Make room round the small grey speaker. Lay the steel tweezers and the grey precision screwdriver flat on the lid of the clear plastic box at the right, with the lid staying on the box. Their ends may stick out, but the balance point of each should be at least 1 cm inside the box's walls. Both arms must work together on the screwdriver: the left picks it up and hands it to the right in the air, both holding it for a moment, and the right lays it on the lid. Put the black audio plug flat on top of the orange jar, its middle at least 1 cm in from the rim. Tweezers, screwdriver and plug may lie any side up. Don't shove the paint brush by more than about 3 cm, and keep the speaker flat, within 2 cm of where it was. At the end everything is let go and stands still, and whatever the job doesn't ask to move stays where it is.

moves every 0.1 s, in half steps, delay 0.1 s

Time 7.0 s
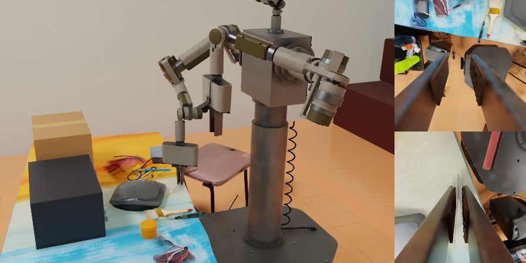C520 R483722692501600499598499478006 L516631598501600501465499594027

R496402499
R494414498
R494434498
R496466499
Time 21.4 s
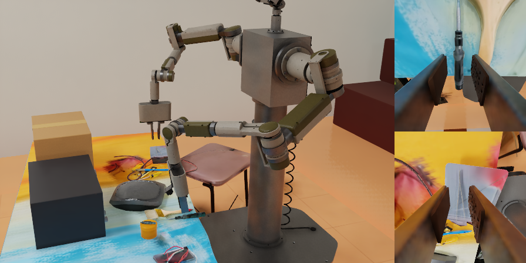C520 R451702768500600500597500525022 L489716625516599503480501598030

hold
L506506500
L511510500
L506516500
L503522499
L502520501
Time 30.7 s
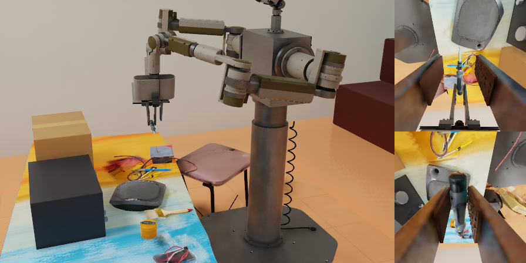C520 R453663703504598478598500517019 L460645672497599517402500482039

R474618640497500497490
R490628660499498497490
R509626674501498498490
R530616675503498499490
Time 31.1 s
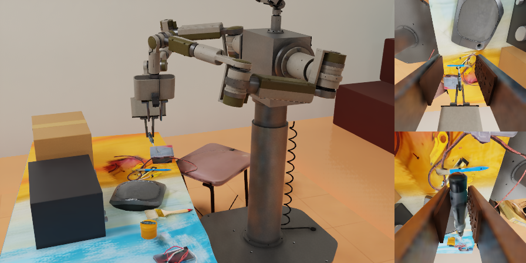C520 R449688732506597476598500521019 L460645672497599517402500482039

R541598666504496499490
R547578645506496500490
R542554611506496502490
R527530567
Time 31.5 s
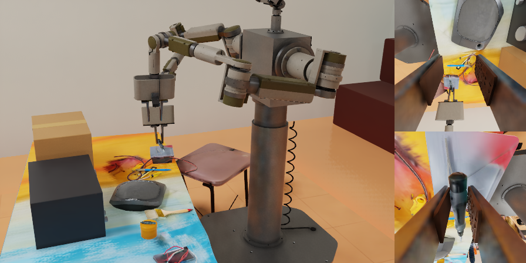C520 R457707764505598479597500524019 L460645672497599517402500482039

R511512528
R502504507
hold
hold
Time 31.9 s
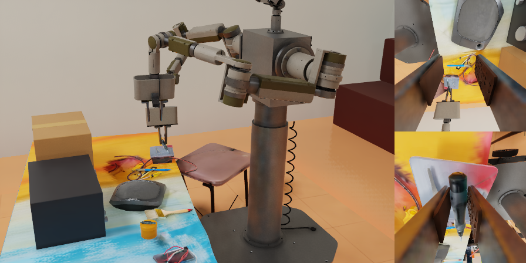C520 R460709770505598480597500525019 L460645672497599517402500482039

hold
R501510498
R503518499
R502520501
R502520501
R502512501
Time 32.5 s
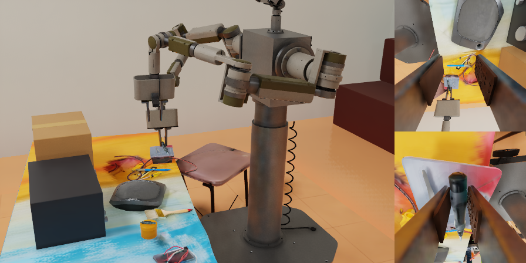C520 R460713770505598480597500525019 L460645672497599517402500482039

R500506500
R500504500501500498514
R502502501501500498513
R500500500500500500505
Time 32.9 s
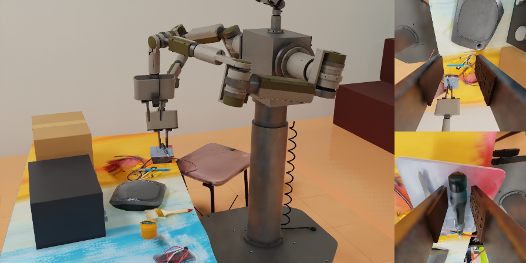C520 R460714770506598480597499525029 L460645672497599517402500482039

hold
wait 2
R500476500
R498454499
R485430494
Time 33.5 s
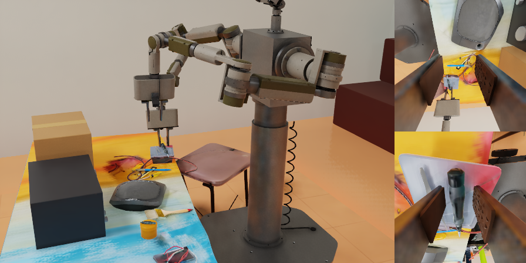C520 R460711770506598480597499525032 L460645672497599517402500482039

R477414492
R477430492
R483450494
R491474497
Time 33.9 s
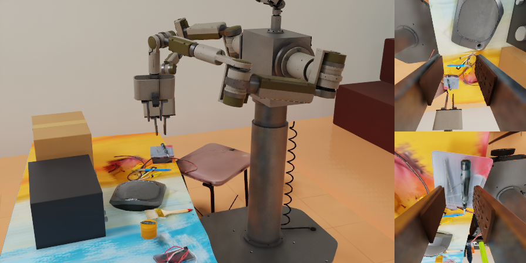C520 R457696768506598480597499525032 L460645672497599517402500482039

R497494497
hold
hold
hold
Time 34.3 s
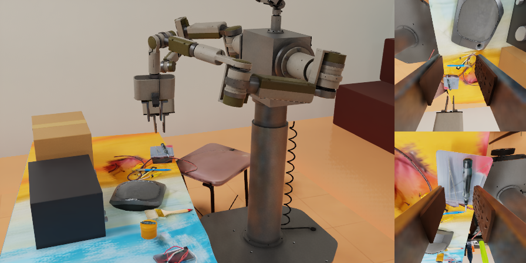C520 R456694768506598480597499525032 L460645672497599517402500482039

hold
hold
hold
hold
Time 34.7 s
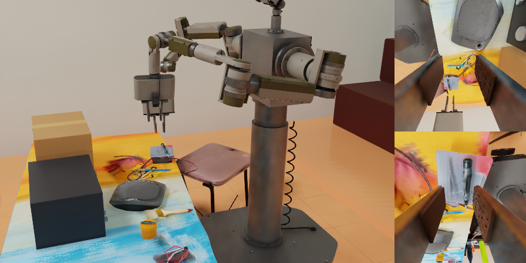C520 R456694768506598480597499525032 L460645672497599517402500482039

hold
hold
hold
hold
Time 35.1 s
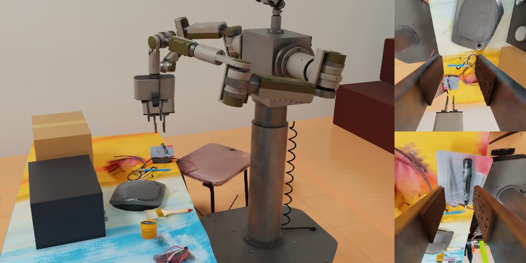C520 R456694768506598480597499525032 L460645672497599517402500482039

hold
hold
hold
hold
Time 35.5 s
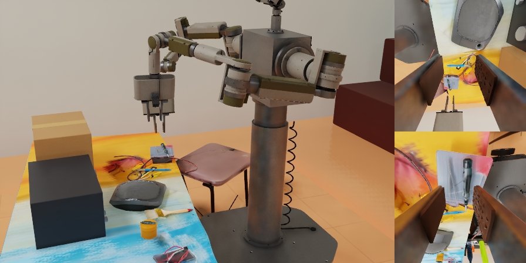C520 R456694768506598480597499525032 L460645672497599517402500482039

done
